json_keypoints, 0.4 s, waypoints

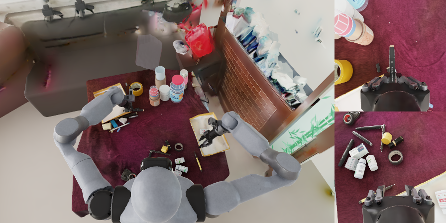R 402 -257 103, -5 47 -88, 97 -18 -16, 52. L 664 190 119, 26 -19 -95, -96 1 -27, 14. Camera -128 -25 1313, 54 -2 -84, -3 -100 0
{"right": {"points": [408.6, -313.2, 208.5, 367.2, -250.2, 108.5, 437.0, -263.2, 97.2]}, "left": {"points": [633.1, 213.9, 233.0, 648.0, 190.6, 114.9, 680.8, 190.4, 124.0]}}

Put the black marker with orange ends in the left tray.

{"right": {"points": [321.1, -241.6, 208.6, 272.2, -188.6, 106.3, 338.9, -208.4, 89.2]}, "left": {"points": [689.0, 334.4, 232.8, 727.6, 319.3, 119.8, 744.8, 327.2, 126.3]}}
